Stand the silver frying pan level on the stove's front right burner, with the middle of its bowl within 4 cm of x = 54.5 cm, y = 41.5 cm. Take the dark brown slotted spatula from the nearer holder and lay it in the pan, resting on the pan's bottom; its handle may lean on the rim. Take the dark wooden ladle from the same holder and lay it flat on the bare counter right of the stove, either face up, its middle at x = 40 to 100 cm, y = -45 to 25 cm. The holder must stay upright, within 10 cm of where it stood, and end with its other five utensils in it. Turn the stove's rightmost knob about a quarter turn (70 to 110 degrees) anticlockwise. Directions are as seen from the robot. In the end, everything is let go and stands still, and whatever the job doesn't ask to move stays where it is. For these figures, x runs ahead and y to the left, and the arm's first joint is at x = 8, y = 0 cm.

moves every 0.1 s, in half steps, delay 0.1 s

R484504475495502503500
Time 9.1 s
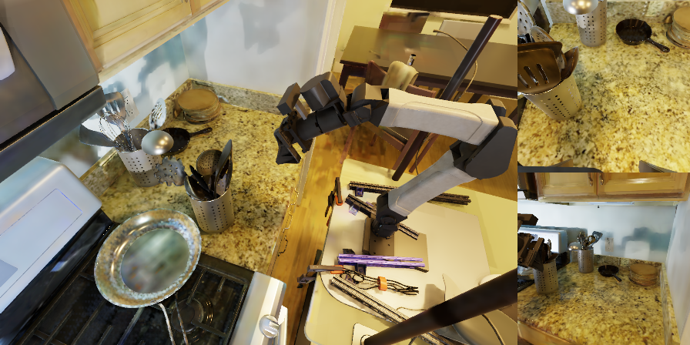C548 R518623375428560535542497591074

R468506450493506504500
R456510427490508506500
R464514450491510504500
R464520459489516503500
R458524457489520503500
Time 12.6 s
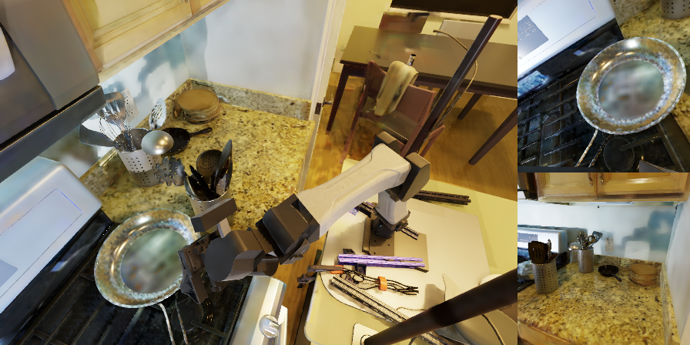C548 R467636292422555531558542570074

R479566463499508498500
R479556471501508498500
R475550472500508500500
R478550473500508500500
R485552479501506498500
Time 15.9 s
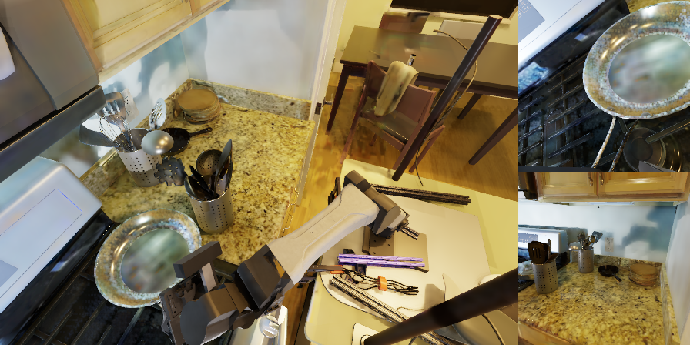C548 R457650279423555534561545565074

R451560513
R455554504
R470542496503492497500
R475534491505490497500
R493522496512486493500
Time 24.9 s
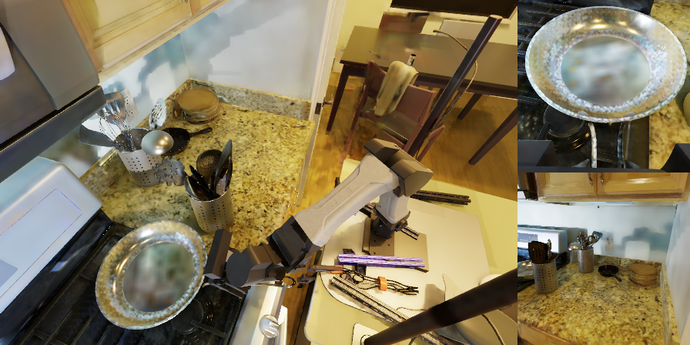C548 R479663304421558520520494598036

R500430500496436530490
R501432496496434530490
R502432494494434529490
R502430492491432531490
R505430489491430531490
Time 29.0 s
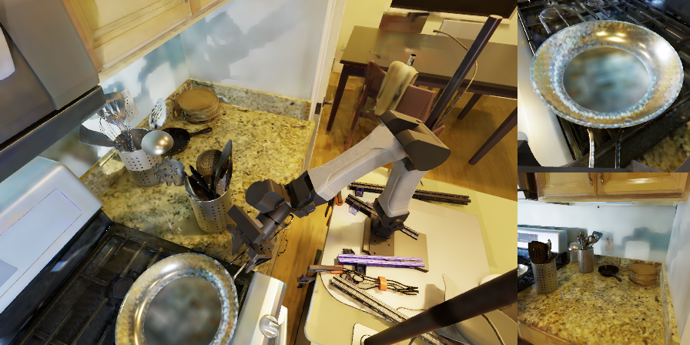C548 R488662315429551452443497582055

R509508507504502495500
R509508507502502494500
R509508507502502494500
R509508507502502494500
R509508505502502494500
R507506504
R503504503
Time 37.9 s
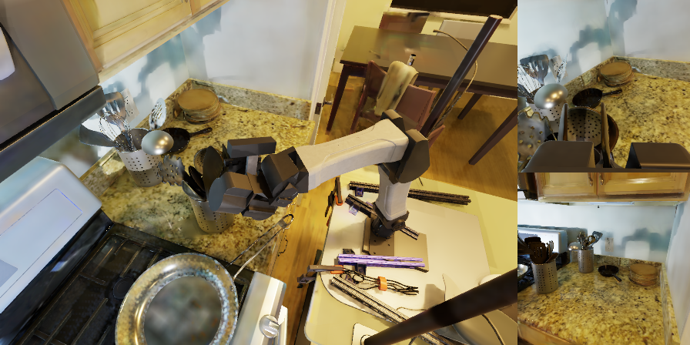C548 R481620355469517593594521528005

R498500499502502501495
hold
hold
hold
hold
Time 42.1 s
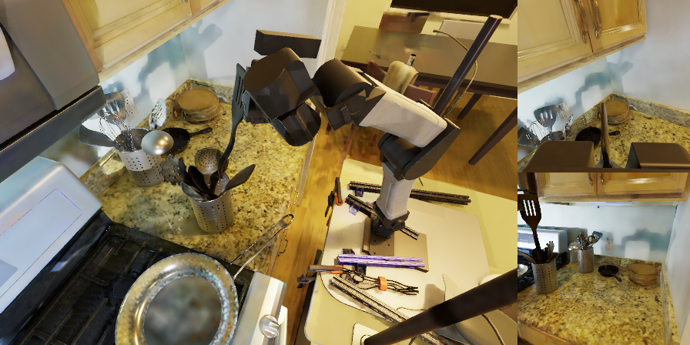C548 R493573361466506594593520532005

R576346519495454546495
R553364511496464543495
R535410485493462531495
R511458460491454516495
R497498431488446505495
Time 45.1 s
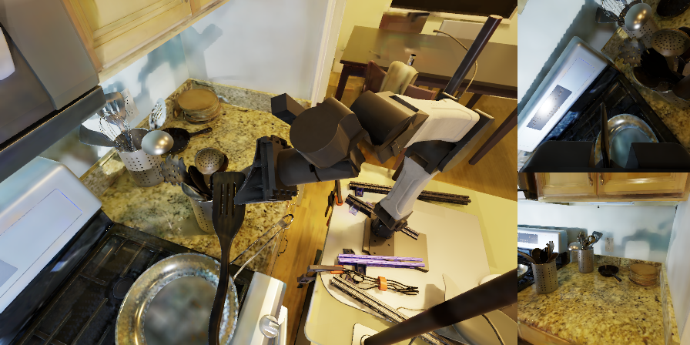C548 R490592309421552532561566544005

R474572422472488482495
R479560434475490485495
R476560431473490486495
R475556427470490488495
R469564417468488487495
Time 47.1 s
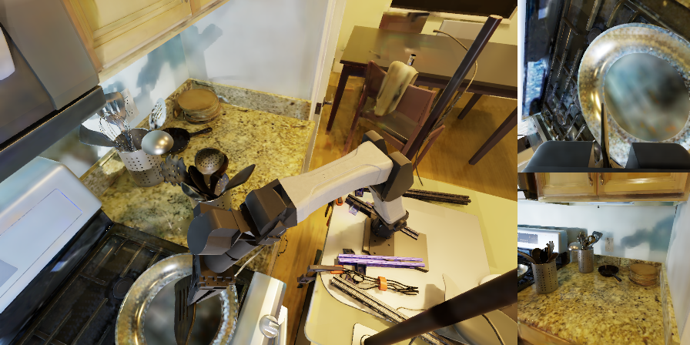C548 R466635281440579490577561518005

R454564493466496488495
R461558499472498490495
R468554497475498491495
R476544489477496494495
R480540484479496494495
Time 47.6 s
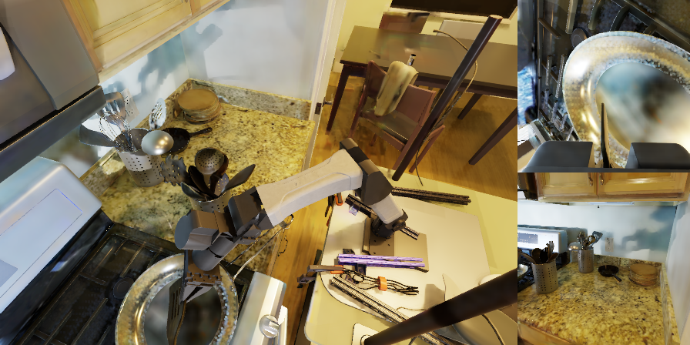C548 R458645284444581481581558509005

R484544483481496495495
R489538489483496493495
R494534490487498494495
R498532491489498495495
R501534488491498495495
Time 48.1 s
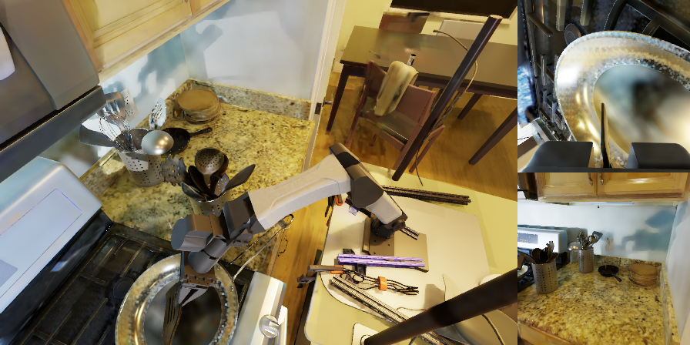C548 R455650284445580475581558506005

R503538488493496494495
R503540490493498494495
R503542490493498494495
R503538490493498494495
R503532490493498494495
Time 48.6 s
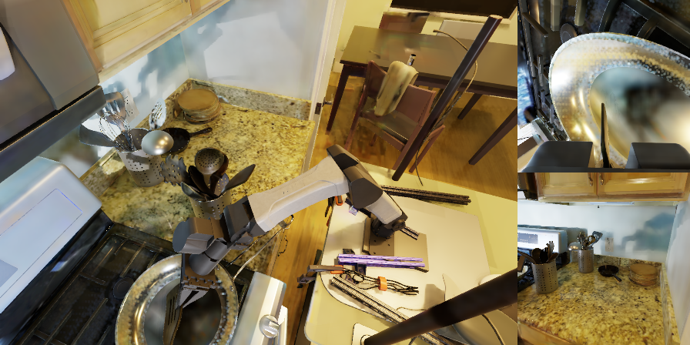C548 R455653284445579475581558505005

R503524490493498494495
R505520491493498494495
R505522491493498494495
R505522491493498494495
R504522493495498495495
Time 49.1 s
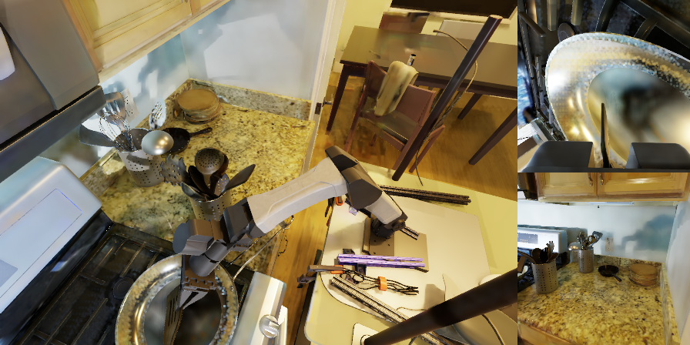C548 R455654283445579474581558505005

R505516495
R503508497
hold
R498494499
R498496499
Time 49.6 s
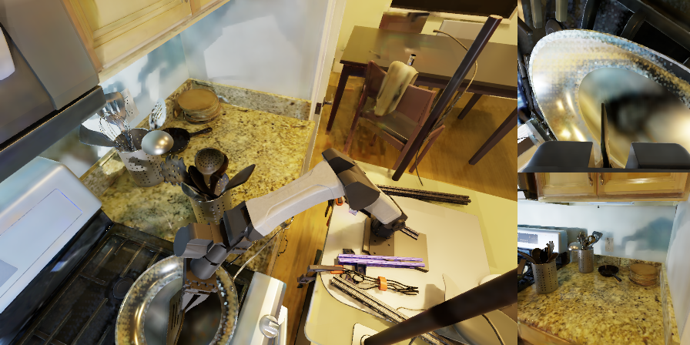C548 R456657282447580472583556505005

R498496499
R498496499
R498496501
R498496499
R498496499
R498496499
R498496499
R509502498512500495514
R519506497525500491513
R525512501530500490516
R534524505535502487500
R545540509536502483500
R548542515536502481500
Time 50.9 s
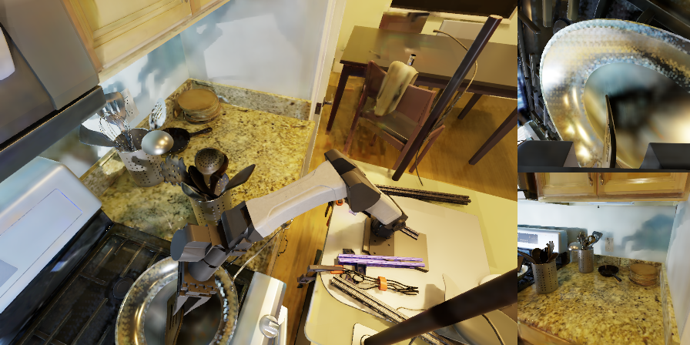C548 R456656281447582478583555508020

R545532519535502485505
R542524520533502486505
R545508519532502488500
R548492513530502488500
R552452506525500491500
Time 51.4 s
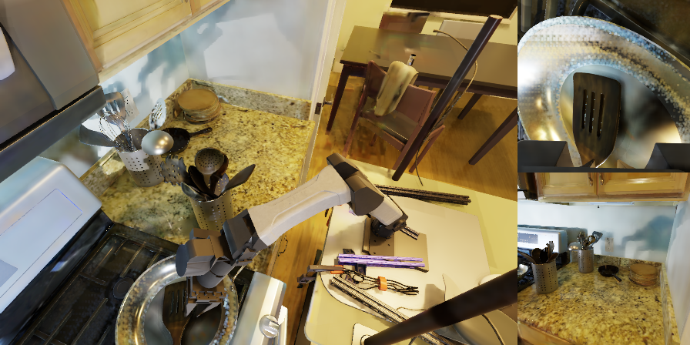C548 R462661282453588490587548513025

R552414500518500495500
R553386496513500497500
R557368497513502499500
R548388505510502501500
R540420511508502500500
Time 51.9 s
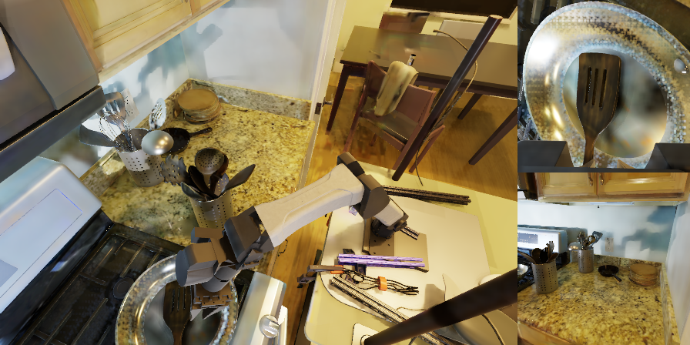C548 R467651278455589495588545518025

R536458520509504496500
R531480523510504494500
R525482522510504494500
R524478519509504496500
R520476516507502498500
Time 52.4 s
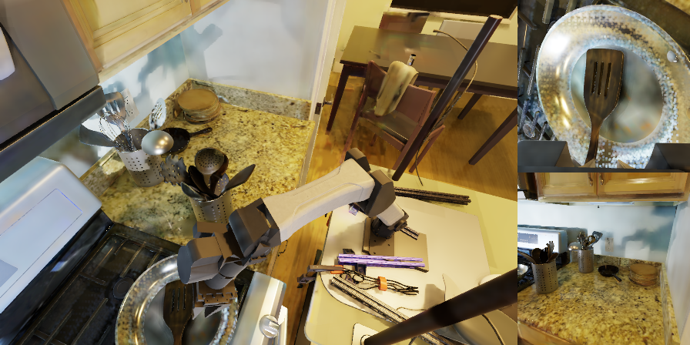C548 R469646278456590496588544518025

R512472510
R506474502
R501484498
R499498496
R501508496
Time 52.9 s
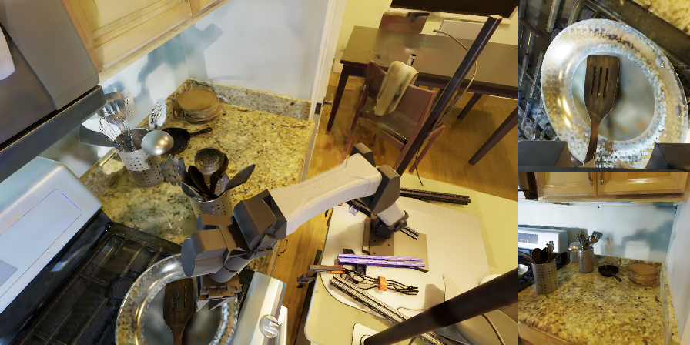C548 R471642280456590499588544518025

R501508496
R499508496
R499508498
R499508498
R498508499
R499508498
R499508498
R498508499
R519508497509488498500
R540508497520476495500
R559508498527466493500
R572506501533460493500
R577500507535458493500
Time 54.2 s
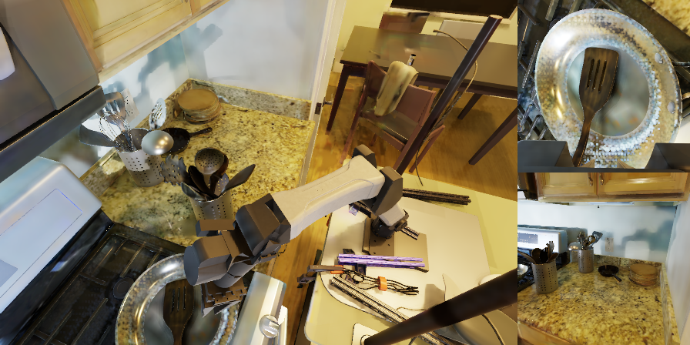C548 R476644278457590500586541530025

R579496514537458494500
R581494516537458494500
R580496518537458494500
R580500518540458492500
R580500520540458492500
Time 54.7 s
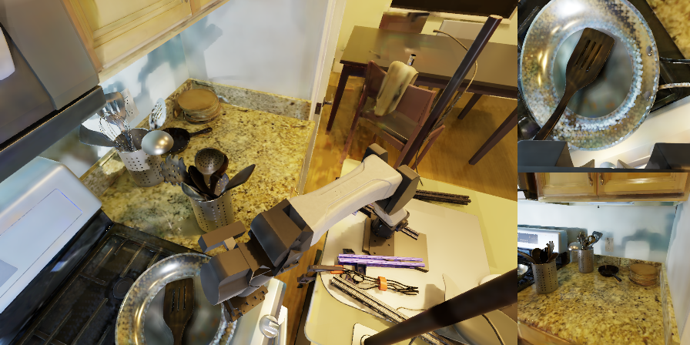C548 R488644277459591505577532555025

R578506520540458492500
R580508520540460492500
R578520520540460492505
R576532517537458494505
R568552515535462493511
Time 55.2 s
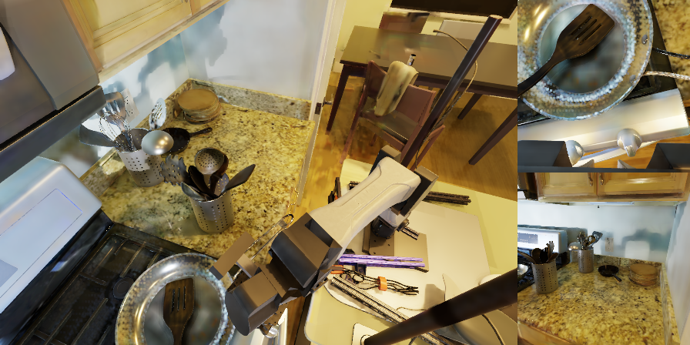C548 R503646277460591515558513580028

R556564509530466496507
R535562501522472502505
R511560499515478506500
R490550499507484510500
R478542498503490511500
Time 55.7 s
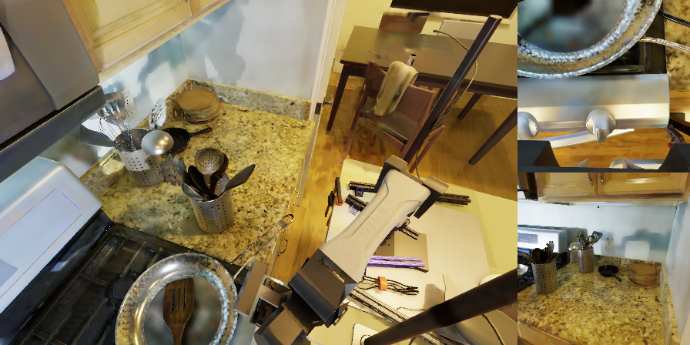C548 R516660279464590524541493591038

R475532499501494511500
R475532499500496508500
R476536504500496506500
R479540507
R483542508
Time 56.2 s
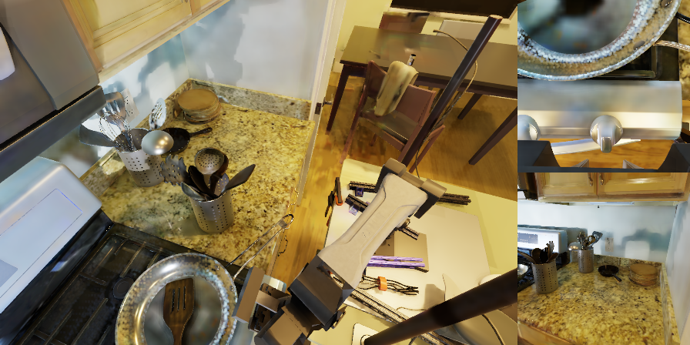C548 R513664278460589522538494592038

R483542508
R482544512
R482548514
R484550514
R487546515
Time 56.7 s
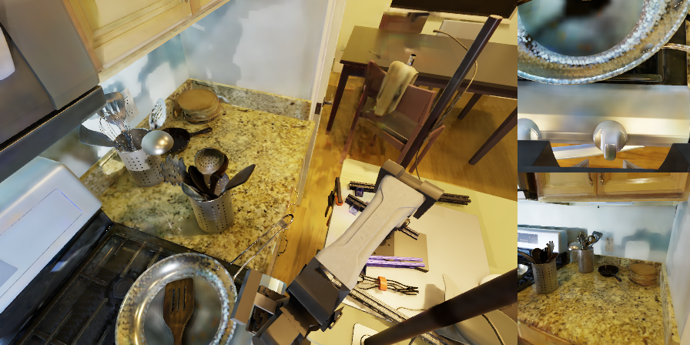C548 R512666277458588520537496593038

R492540512
R494534513
R494534513
R494534513
R494534513
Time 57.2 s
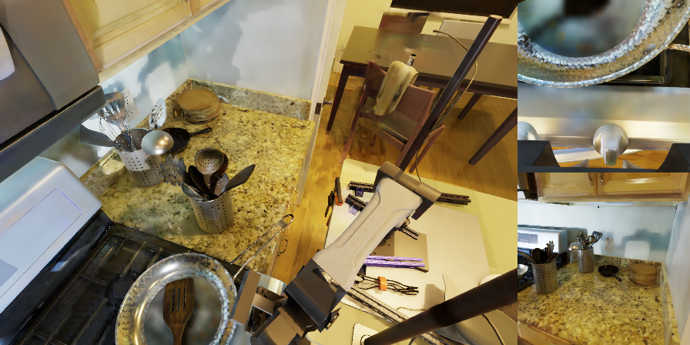C548 R511667277458588520537496593038

R496528513
R496518507
R497504503
R496498499
hold
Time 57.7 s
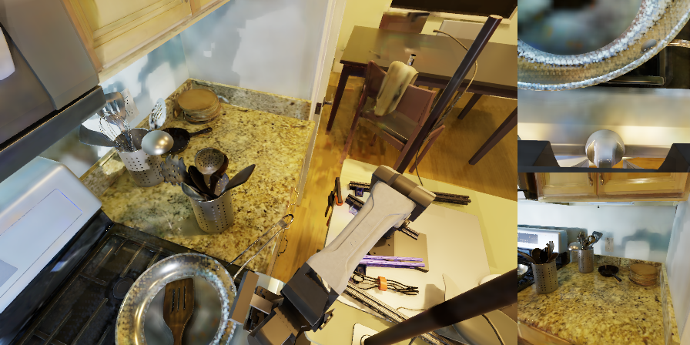C548 R511672279459588522537494593038

hold
hold
hold
R502498501500500500495
R502498501500500500495
R502498501500500500489
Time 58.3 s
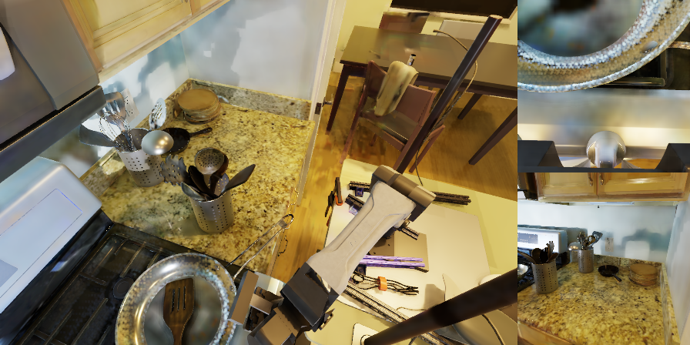C548 R510671279459588522537494593033

R502498501500500500489
R502498501500500500489
R502498501500502500490
R502498501500500500495
R502498501500502500491
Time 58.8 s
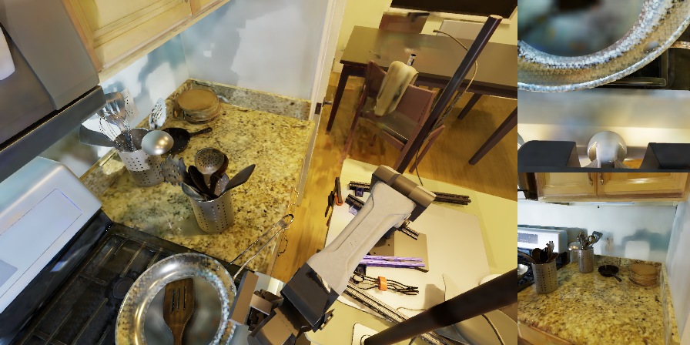C548 R510672279458588522537494593018

R501498502501502498495
R501498502501502498495
R501502502501500498495
R499504502501500498505
R499504504521458493500
R501504504539418488500
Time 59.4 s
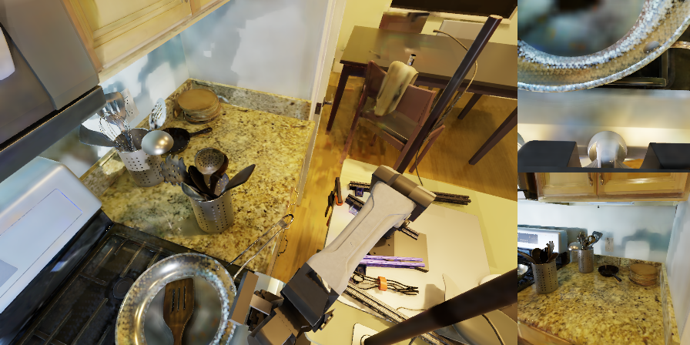C548 R510672279458588522536494593018

R499502504557382483500
R498502506566362479500
R495502509570354478500
R493502509572350479500
R492502508574348479500
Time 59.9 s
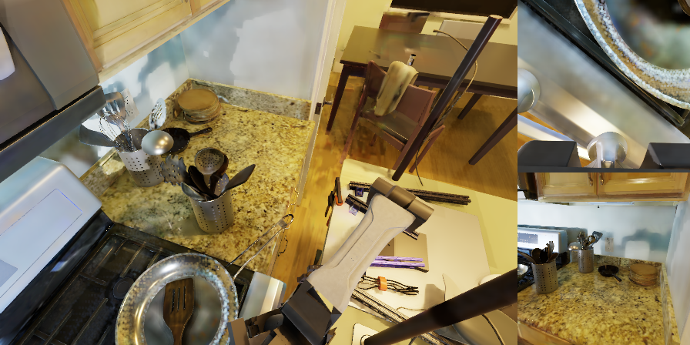C548 R510671282453587517468466588018

R492502508574346479500
R492502506556386485500
R492502506536428489500
R493504504521462493500
R496504501511480497500
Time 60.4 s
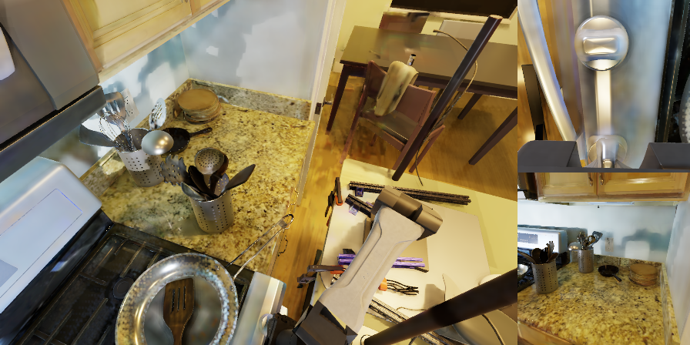C548 R508670284452587511419451533017

R496504499507488498500
R496504499504492499500
R496504499504494499500
R496504499
R496504499
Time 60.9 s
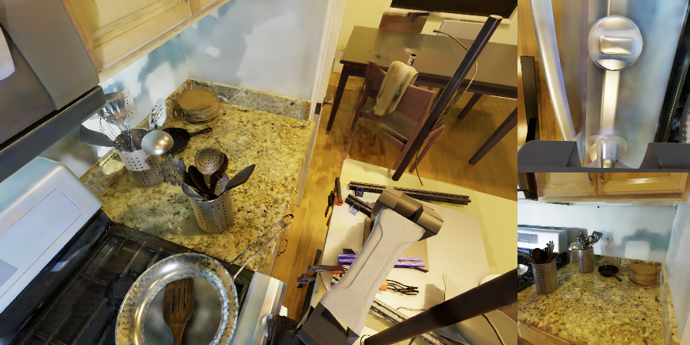C548 R508670284452587511416451525017

R496504499
R496502499
R496502499
R496502499
R496502499
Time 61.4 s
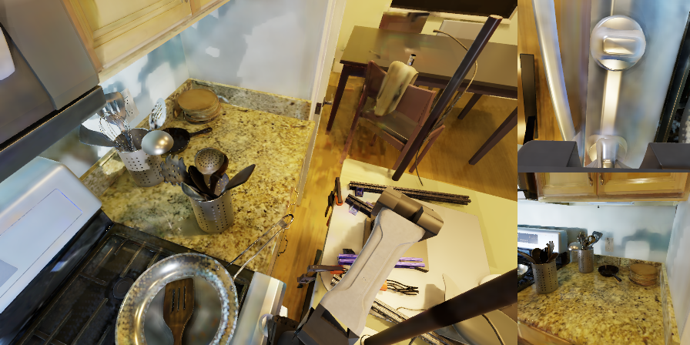C548 R508670284452587511416451524017

R496502499
R496502499498502501521
R496502499498502501521
R499502498498502501514
R502494494
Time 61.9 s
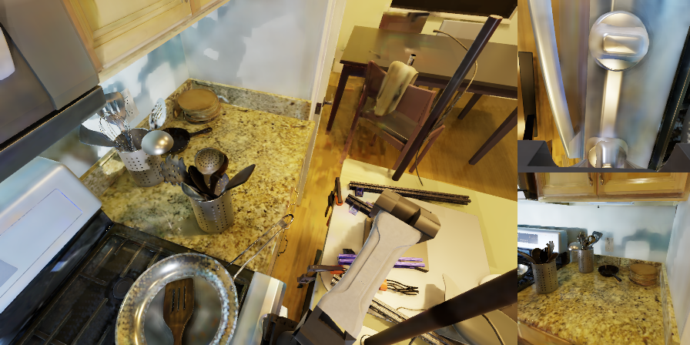C548 R507671285453587513416451523040

R502490492
R502490492
R502490492
R502490492
R502490494
R501490496
R499490496
R499492496
R501492498
R501492498
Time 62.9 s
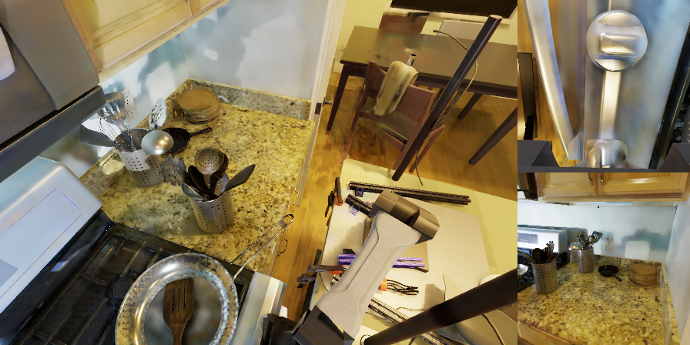C548 R507671284452587513417451525039

R504494501
R505498504
R507502506
R507504506
R507504504
R505502504
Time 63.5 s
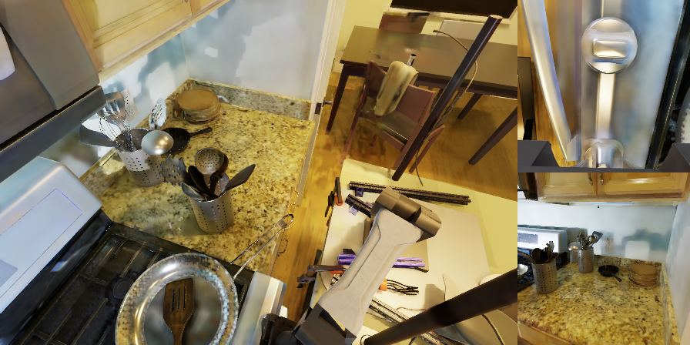C548 R506670284451586511417450525039

R505502504
R505502504
R505502504
R505502504
R503502503
R503502503
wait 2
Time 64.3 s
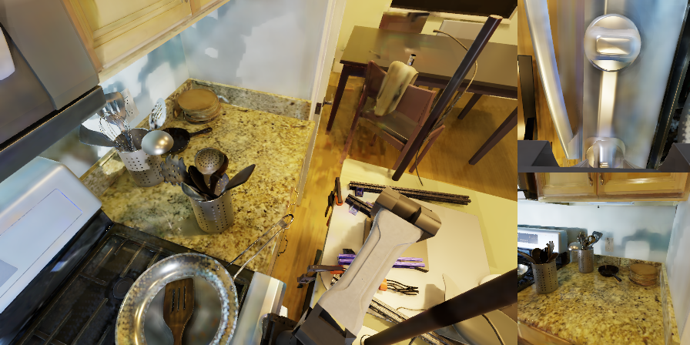C548 R507670284452587512417450525039

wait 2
R515458498499502502500
R530416496497504503500
R514394510492516514500
R488386520484526527500
R461398535482534536500
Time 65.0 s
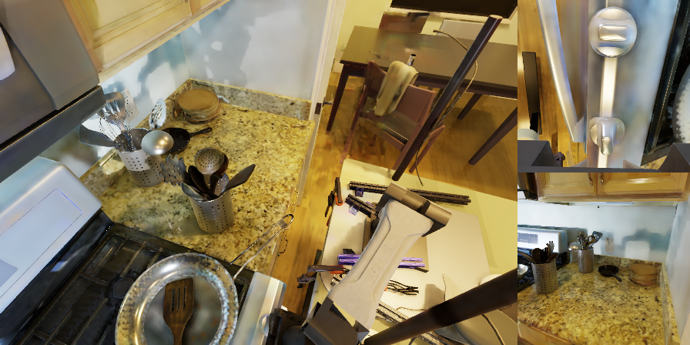C548 R511664285453587513417451526039

R449414548483540537500
R442426559485544537500
R440432560485544539500
R439432554484544543500
R440430550483542545500
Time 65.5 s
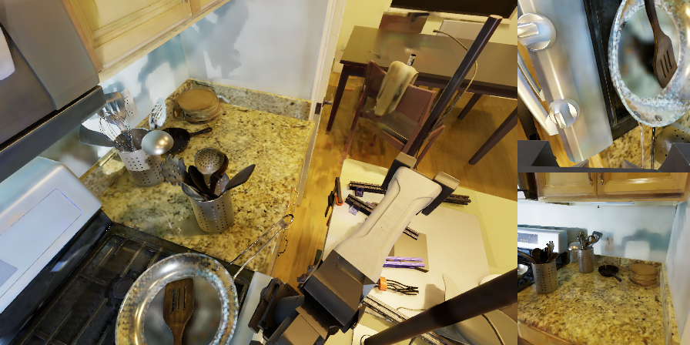C548 R505648294441579515436442550039

R438432549481544545500
R437436553481544545500
R439438556481544545500
R439436556481544547500
R443436557483544547500
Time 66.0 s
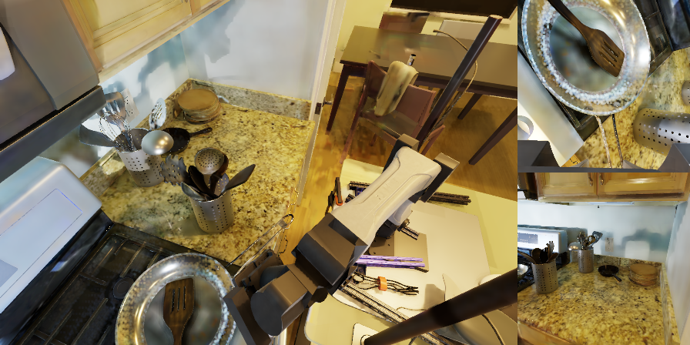C548 R498638304431568524462437568039

R442438559483544547500
R444440559483544547500
R445442562481544547500
R445442562481544547500
R445438562481544547500
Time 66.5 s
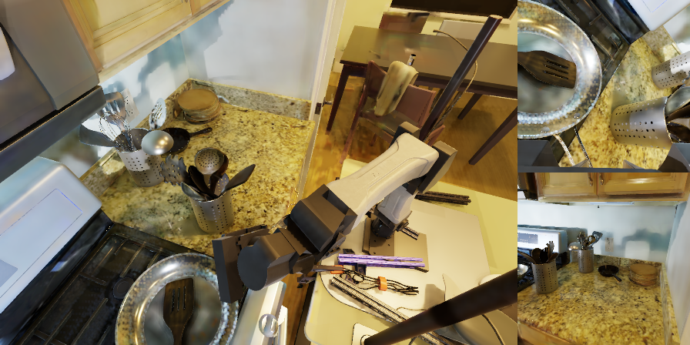C548 R490631314425555536494440580039

R445438562481546547500
R445434562480546548500
R443430563480546550495
R442432559482542551495
R450442544486534544500
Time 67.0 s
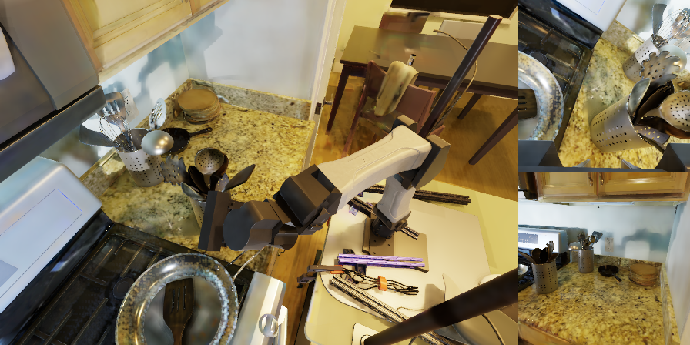C548 R483625325426545550525450583033

R454460537488528536500
R456470531489522532500
R456478531492520529500
R458484530492518527500
R464490525496516522500
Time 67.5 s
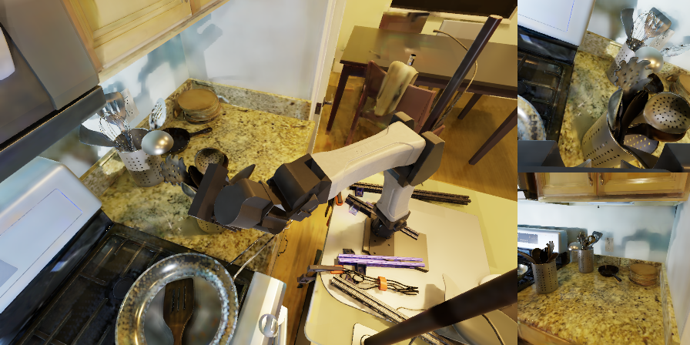C548 R478622331427538556541459582033

R469498521497514518500
R471504521498514516500
R473508522498514514500
R473510524499514512500
R476510520499514512500
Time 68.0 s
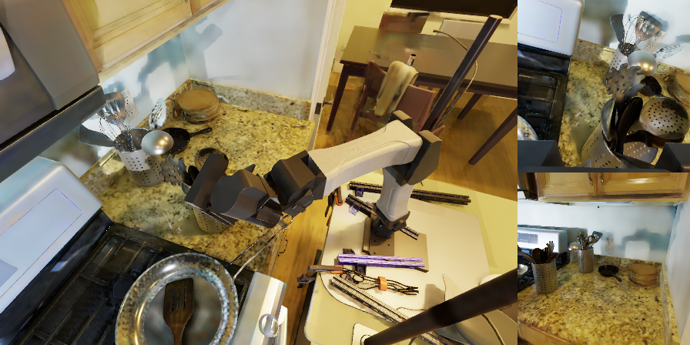C548 R475620334427535558547465581033

R477510514499512510500
R480512511502510509500
R481514509502508507500
R483514510503508505500
R485512510503508505500
